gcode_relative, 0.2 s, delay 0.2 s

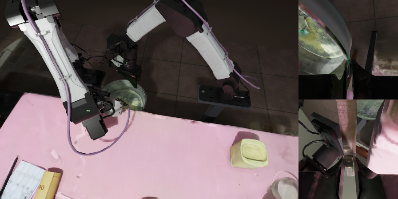R 101 -221 55, -62 -19 -76, 78 -14 -60, 17. L -46 -78 -62, 29 -8 -95, -91 30 -30, 6. Camera 409 71 637, -48 -8 -87, -17 99 0

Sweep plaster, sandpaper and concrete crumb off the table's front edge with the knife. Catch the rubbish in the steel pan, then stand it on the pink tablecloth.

T1 G91 G1 X26.6 Y-3.5 Z-2.5 A1.4 B-7.3 C1.7 S0.0
T2 G91 G1 X0.0 Y0.0 Z0.0 A0.0 B0.0 C0.0 S0.0
